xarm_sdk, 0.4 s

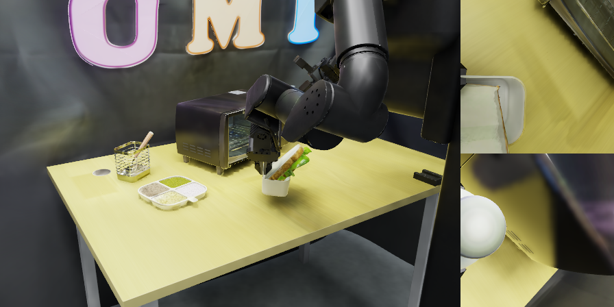R 600 -133 138, 37 60 -71, 85 -52 0, 63. L 262 235 88, 46 -36 -81, -62 -79 0, 2. Camera -618 888 533, 80 -49 -34, -53 -85 0
right.set_servo_cartesian([600.3, -133.4, 138.3, 179.8, -45.1, 58.9])
right.set_gripper_position(502)
left.set_servo_cartesian([262.2, 235.5, 88.4, 180.0, -35.5, -38.2])
left.set_gripper_position(20)

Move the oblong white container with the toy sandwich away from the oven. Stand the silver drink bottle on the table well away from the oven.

right.set_servo_cartesian([551.7, -187.7, 137.6, 179.7, -45.2, 52.9])
right.set_gripper_position(378)
left.set_servo_cartesian([259.9, 337.8, 98.6, 179.6, -34.8, -28.4])
left.set_gripper_position(0)
